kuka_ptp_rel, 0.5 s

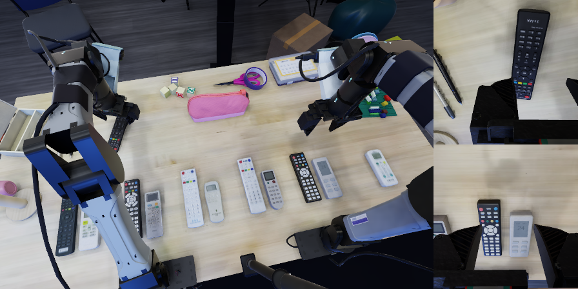R joints -7 98 83 -76 0 -8, 301 -283 128, -1 0 -100, 1 -100 0, 74. L joints 8 137 129 -74 -5 25, 490 333 78, 11 12 -99, -29 -95 -14, 78. Camera 71 74 661, 40 -8 -91, -19 -98 0

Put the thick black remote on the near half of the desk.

R: GRIP(74.5)
L: PTP_REL {A1 0.31, A2 0.50, A3 0.44, A4 -0.36, A5 0.56, A6 0.33}
L: GRIP(78.6)
